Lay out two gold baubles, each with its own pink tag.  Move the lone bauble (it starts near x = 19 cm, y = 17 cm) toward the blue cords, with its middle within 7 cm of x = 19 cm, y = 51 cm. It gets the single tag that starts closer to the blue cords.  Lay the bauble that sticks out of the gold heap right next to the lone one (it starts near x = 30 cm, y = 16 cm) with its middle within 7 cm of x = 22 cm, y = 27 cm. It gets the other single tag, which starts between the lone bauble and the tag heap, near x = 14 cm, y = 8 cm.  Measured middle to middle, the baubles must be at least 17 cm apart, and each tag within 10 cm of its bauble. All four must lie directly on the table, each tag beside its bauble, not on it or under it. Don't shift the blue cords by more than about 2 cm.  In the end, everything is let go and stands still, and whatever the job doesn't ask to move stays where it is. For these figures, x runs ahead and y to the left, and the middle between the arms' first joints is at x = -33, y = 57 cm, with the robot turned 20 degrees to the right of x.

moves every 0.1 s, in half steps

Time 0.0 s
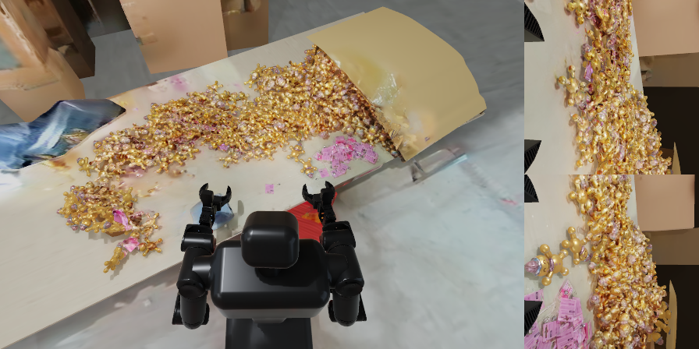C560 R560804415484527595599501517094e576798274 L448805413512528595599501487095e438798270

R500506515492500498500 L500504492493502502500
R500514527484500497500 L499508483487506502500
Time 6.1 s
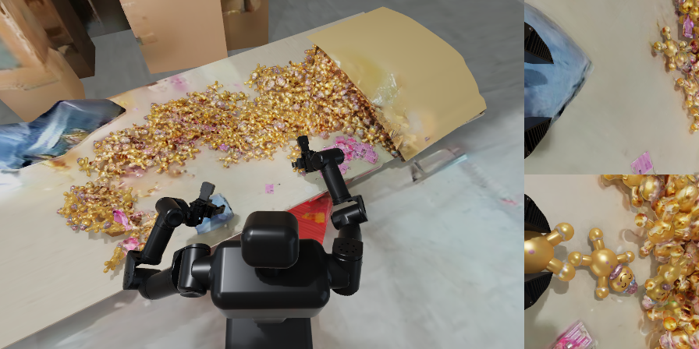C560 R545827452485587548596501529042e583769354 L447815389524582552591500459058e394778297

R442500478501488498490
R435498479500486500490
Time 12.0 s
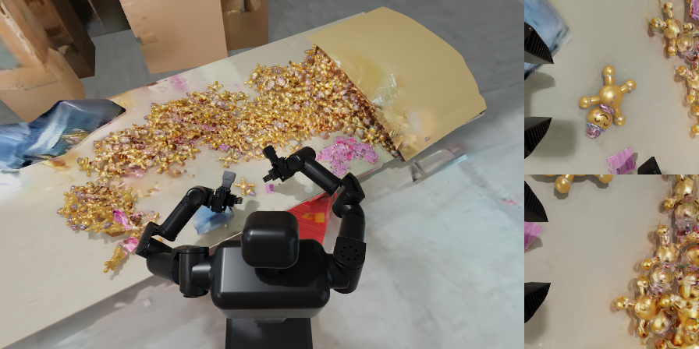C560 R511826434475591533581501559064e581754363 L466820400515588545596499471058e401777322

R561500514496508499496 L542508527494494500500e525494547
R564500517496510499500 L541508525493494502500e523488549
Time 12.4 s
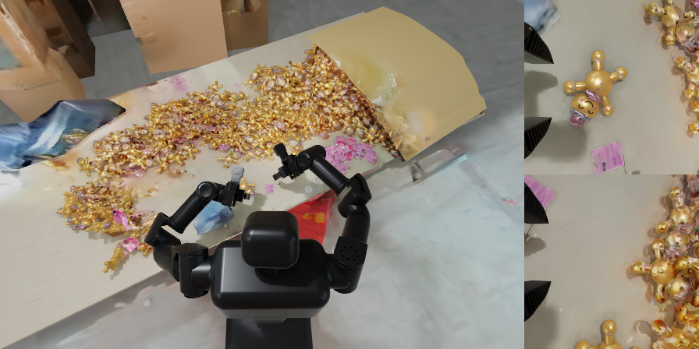C560 R524827437479593531585502553061e586753362 L474821405511590541597499476058e408776332

R564498517496510499500 L543508525493494502500
R566498518496510499500 L541508525493492502500e526482545
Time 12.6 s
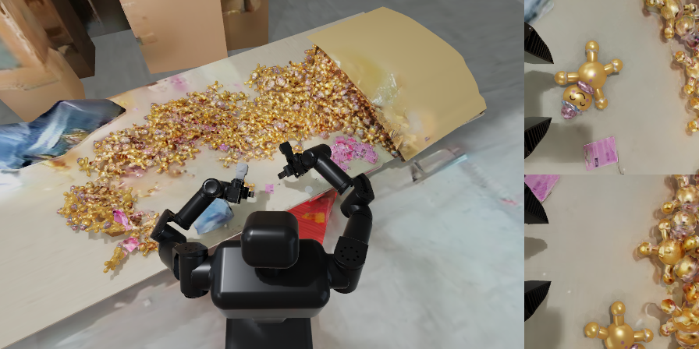C560 R530828438480593530587502550061e588752362 L479822407510592539598498478058e412776336

R564500517496508499500 L541508525493492502500e522474546
R564500517497508497500 L536506527495494503500
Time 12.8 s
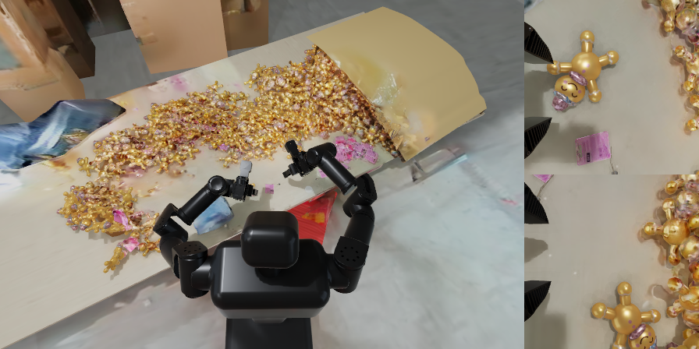C560 R537828440482594529588502547061e590750362 L483823410508593537598499481058e415774340

R566502518497510497500 L540508527495494503500
R566502518497510497500 L541508525495494503500
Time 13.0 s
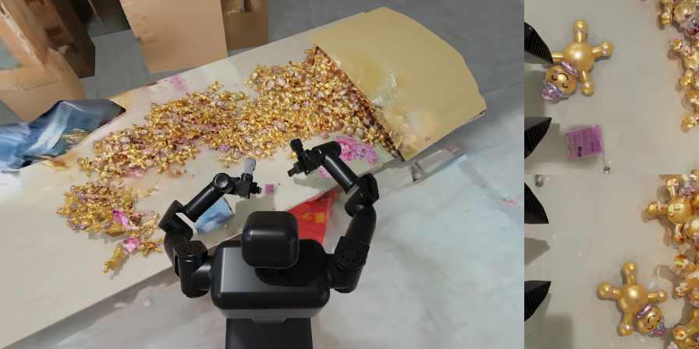C560 R544828441484594529590502544061e591749362 L487824412507593535599499483058e419774344

R566502516497510497500 L541508523493494502500e532474541
R564500515497510497500 L539510524493492502500e529466544
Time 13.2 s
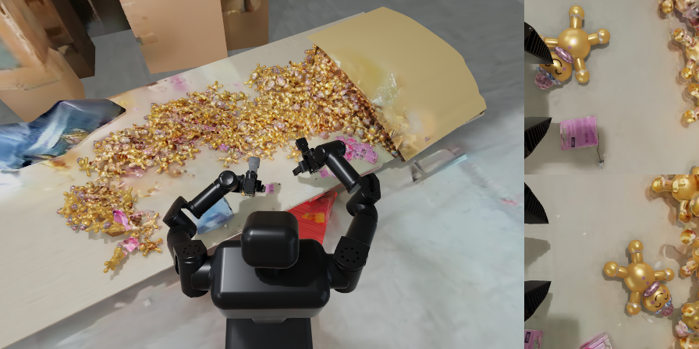C560 R551829443486595528591502541061e592748362 L491825414506594533599499486058e423772347

R566502516497508497500 L535508529495494503500
R566502518496508499500 L539510524493494502500
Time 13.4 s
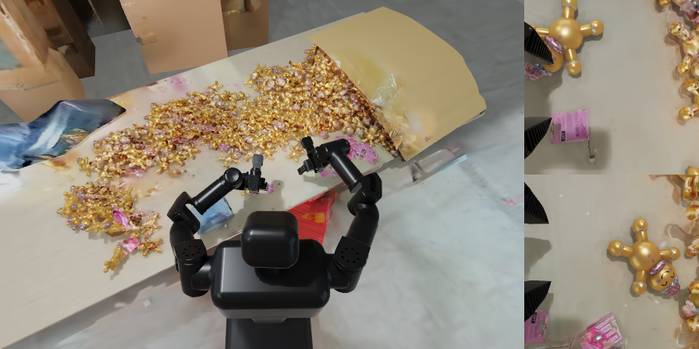C560 R557830444487595527592502539061e593746362 L495826417505595531599499488058e427769351

R566502518497510497495 L539512524493494502500
R566500518497510497495 L539512524495494503500e542470534
